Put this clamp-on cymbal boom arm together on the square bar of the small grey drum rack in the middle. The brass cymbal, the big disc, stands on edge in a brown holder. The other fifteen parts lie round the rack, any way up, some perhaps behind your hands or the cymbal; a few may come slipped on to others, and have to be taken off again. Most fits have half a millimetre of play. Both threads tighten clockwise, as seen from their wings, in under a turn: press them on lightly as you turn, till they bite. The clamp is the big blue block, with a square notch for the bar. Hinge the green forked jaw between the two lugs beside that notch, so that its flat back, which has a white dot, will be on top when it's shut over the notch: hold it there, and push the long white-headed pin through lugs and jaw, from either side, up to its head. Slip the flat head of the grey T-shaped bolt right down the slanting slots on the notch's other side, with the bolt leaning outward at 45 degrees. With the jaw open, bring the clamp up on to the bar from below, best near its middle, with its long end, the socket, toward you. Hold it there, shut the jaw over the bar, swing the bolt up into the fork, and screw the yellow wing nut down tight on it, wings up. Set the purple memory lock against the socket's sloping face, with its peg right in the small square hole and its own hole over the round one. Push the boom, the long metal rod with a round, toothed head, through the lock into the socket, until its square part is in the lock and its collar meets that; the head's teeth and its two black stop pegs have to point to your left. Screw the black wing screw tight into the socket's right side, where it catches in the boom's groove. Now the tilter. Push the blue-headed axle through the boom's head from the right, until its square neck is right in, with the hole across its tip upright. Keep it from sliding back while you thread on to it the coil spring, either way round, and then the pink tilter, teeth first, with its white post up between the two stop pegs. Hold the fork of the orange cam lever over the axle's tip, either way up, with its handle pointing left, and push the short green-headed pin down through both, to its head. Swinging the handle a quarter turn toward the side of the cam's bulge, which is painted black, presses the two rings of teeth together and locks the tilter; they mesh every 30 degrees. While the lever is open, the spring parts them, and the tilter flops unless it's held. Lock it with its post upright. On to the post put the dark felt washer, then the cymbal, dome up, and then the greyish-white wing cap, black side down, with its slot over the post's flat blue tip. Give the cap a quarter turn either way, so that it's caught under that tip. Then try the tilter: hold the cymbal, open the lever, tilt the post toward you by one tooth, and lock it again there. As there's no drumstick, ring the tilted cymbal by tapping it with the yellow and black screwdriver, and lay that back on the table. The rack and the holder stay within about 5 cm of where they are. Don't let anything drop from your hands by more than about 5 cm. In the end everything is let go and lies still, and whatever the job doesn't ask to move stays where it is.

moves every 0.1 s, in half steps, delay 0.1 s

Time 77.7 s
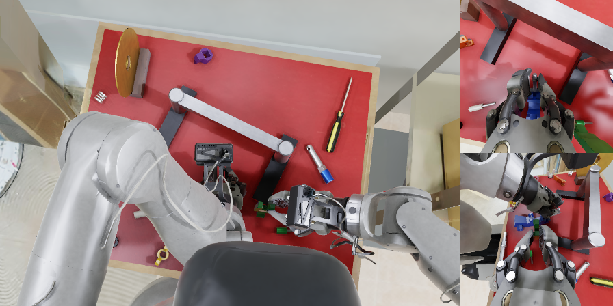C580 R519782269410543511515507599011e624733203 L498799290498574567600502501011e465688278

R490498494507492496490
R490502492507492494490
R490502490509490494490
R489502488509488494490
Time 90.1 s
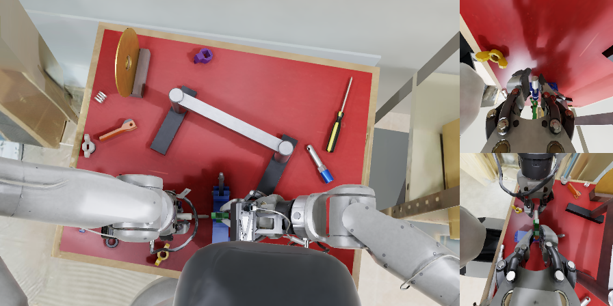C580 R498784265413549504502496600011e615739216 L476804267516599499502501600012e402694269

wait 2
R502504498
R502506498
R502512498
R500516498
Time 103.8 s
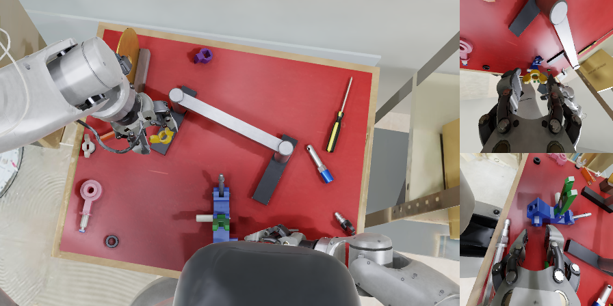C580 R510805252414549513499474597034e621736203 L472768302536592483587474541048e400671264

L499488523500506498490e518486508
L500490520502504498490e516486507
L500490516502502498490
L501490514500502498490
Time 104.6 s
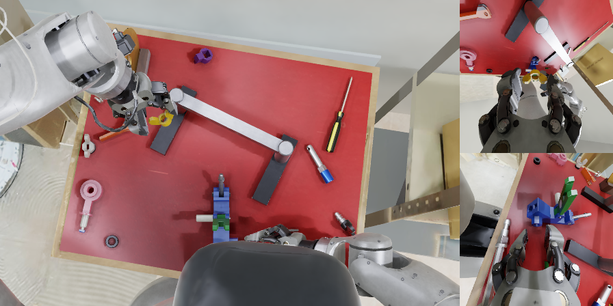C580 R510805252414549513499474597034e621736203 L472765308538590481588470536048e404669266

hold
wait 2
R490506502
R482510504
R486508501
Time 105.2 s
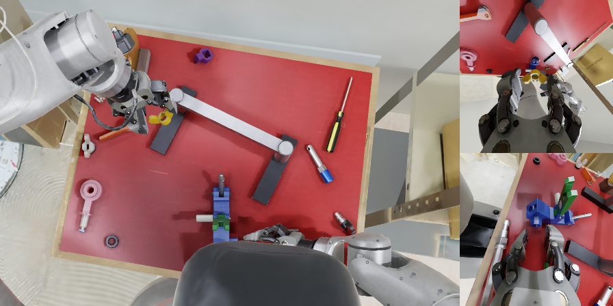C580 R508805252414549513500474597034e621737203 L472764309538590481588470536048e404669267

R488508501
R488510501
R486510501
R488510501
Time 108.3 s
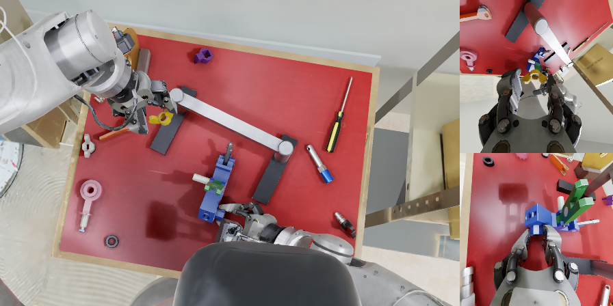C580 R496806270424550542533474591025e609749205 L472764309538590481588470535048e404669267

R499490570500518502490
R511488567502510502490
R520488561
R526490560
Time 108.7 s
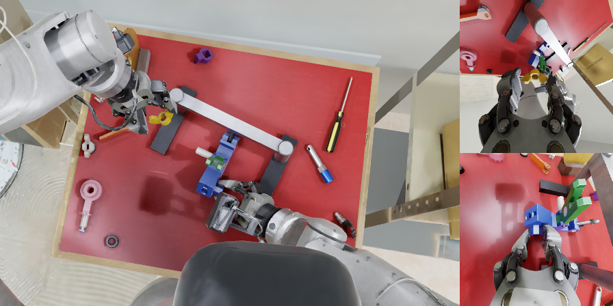C580 R497805282428550549542475587025e605752208 L472764309538590481588470535048e404669267

R522490551
R511490530
R506462519
R503434514
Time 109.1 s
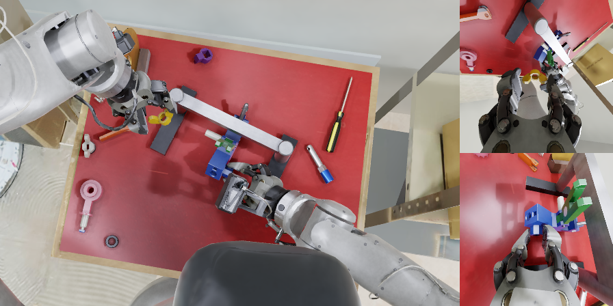C580 R500804290429550549542475587025e605751211 L472764309538590481588470535048e404669267

R503444516
R502474510
R502496502
R500496502
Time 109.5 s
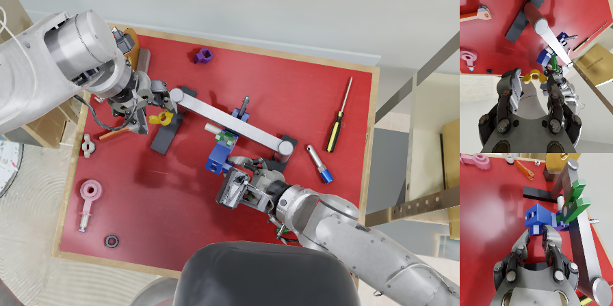C580 R501797292428549550542474587025e607749212 L472764309538590481588470535048e404669267

R500496502
R500496502
R500496502
R500496502
R500496502
R500496502
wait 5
R500496498
R500492498
R502490500
R502488500
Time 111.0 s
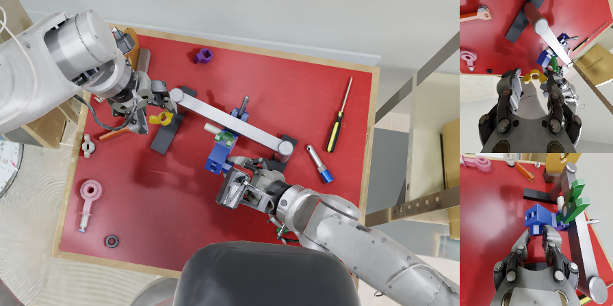C580 R500796291428549549542474587025e607749212 L472764309538590481588470535048e404669267

R502484502
R498482500
R498480500
R498484500
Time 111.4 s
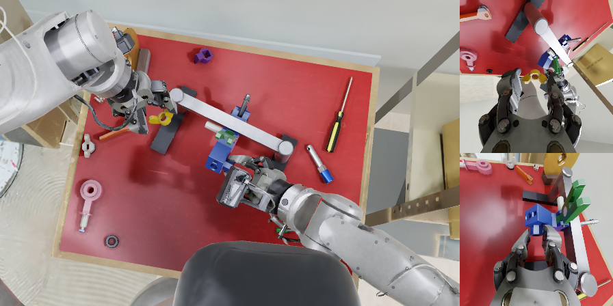C580 R501793292428549550543474587025e608749212 L472764309538590481588470535048e404669267

R500484500
R500484498
R500490498
hold
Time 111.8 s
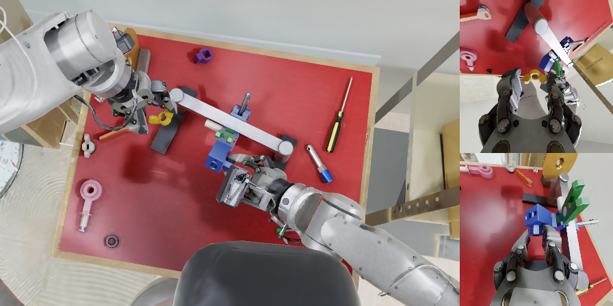C580 R501790291428549550543474587025e608748212 L472764309538590481588470535048e404669267

hold
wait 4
L526502486
L553506470501502504490
L554506465
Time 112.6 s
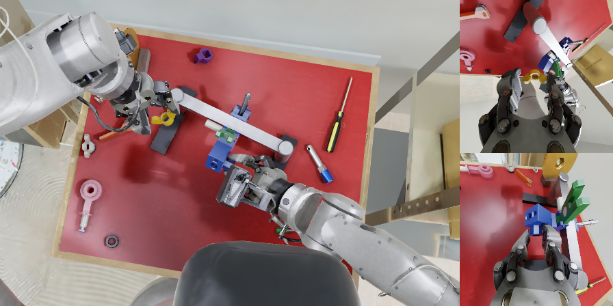C580 R501790291429549550543474587025e608748212 L475765308538591482588470536048e404669267

L553506463501502504490
L550508466501500506490
L553506463
L531506481
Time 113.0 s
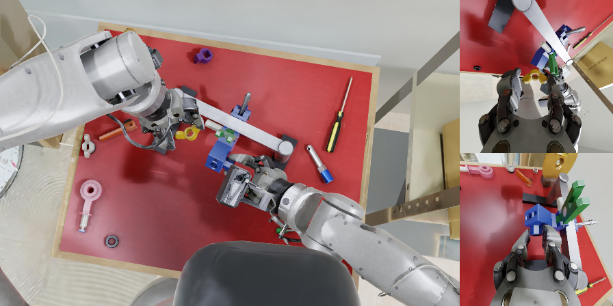C580 R501790291429549550543474587025e608748212 L485766301535592483590473535048e408668269

L523504483500502502490
L523504485e524486507
L528504479e528482508
L518506488501500504490
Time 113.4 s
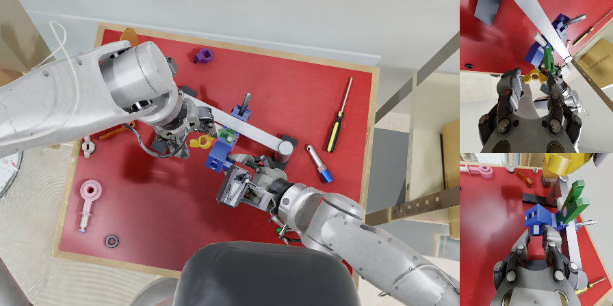C580 R501790291429549550543474587025e608748212 L490766298534592483590473535048e411668271

L514504489
L514502489
L514502491
L514502491500502502490e523484503
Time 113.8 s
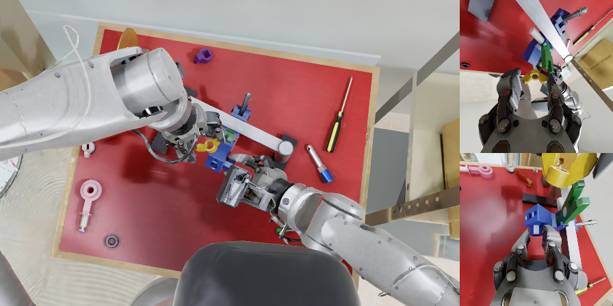C580 R501790291429549550543474587025e608748212 L493767296533593483590474535048e414666271

L514504489e528482504
L506504492
L500504498
L500502500
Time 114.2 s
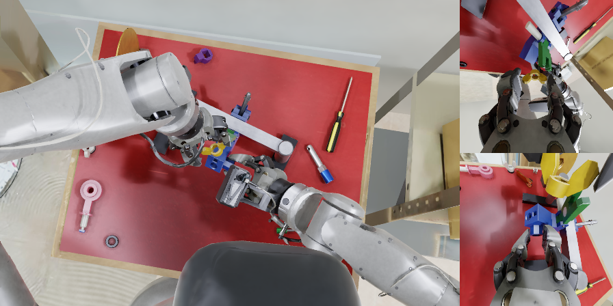C580 R501790291429549550543474587025e608748212 L495767295532593483591475534048e418664272

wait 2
L506500509501500504490
L511498520504500507490
L516498525504500507490
L516498527504500507490
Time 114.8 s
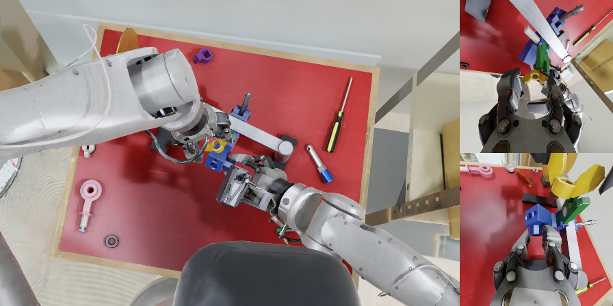C580 R501790291429549550543474587025e608748212 L496767297529594485591477534048e421663273

L516500525504500507490e548484506
L517500523504500507490e552480505
L512500528505500511490
L515500529505500511490
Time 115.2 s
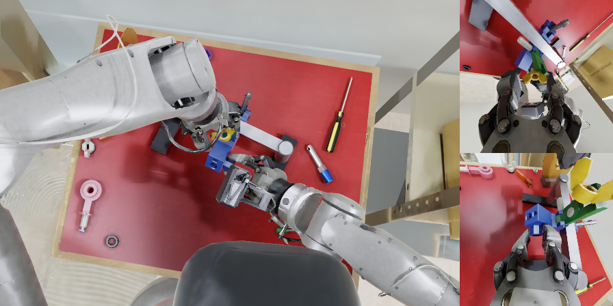C580 R501789291429549550543474587025e608748212 L500767302524596487592481533048e429661274

L518502533507500511490
L522504534507500511490
L525506538507500515490e578494501
L527506539508502517490e589494496
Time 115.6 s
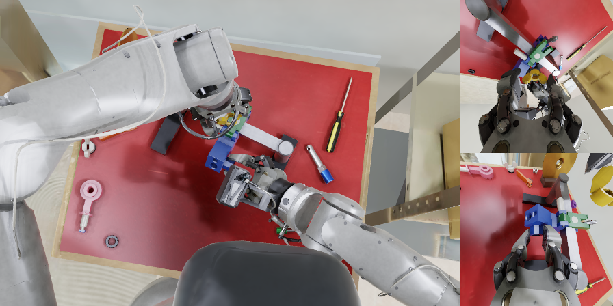C580 R501789291429549550543474587025e608748212 L503767309516598491594488533048e439661275

L522506544510502518490
L521508547508500517490
L521516540505500513490
L523522540504500509490e569526495
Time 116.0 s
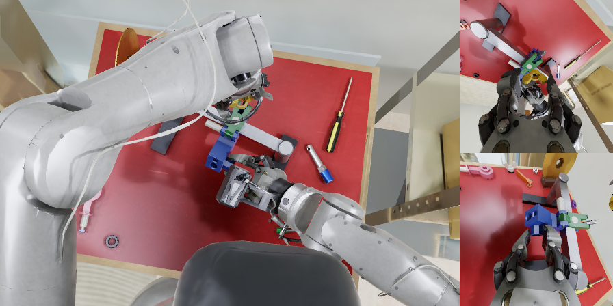C580 R501789291429549550543474587025e608748212 L508768318504600497595497532048e454663275

L518524535e560526495
L511524530
L508522525
L505514513
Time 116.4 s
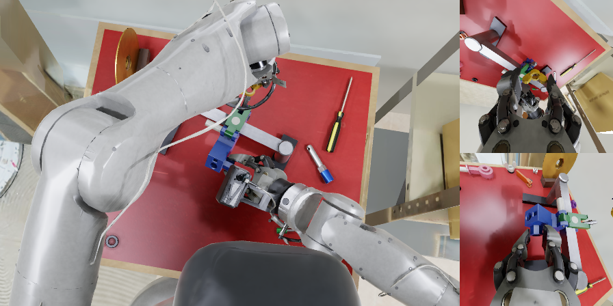C580 R501789291429549550543474587025e608748212 L511772324501600498595499532048e464668275

L504510509
L507510511e520510496
L507512511e521514495
L505512511
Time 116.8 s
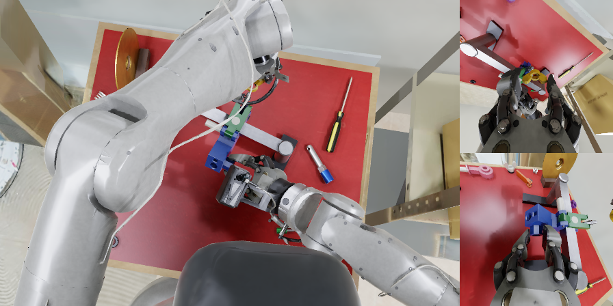C580 R501789291429549550543474587025e608748212 L513773327502600498595499532048e466671275

L505512511
L504512509
L503510505
L500506502
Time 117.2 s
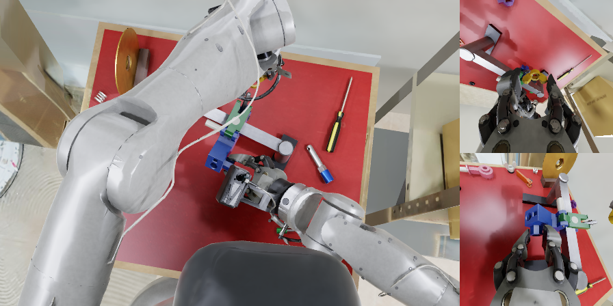C580 R501789291429549550543474587025e608748212 L514775329501600498595499532048e469675275

hold
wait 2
L500516500
L500530500
L496530493
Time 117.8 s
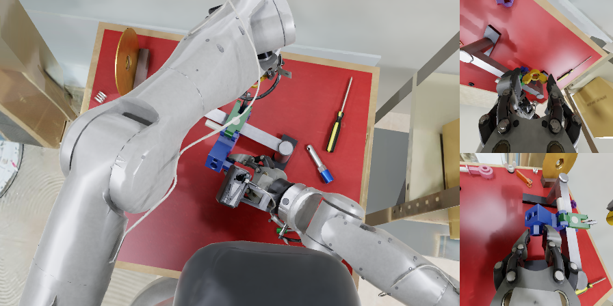C580 R501789291429549550543474587025e608748212 L514777329501600498595499532048e469676275

L493522487
L492504483
L493492485
L493484487
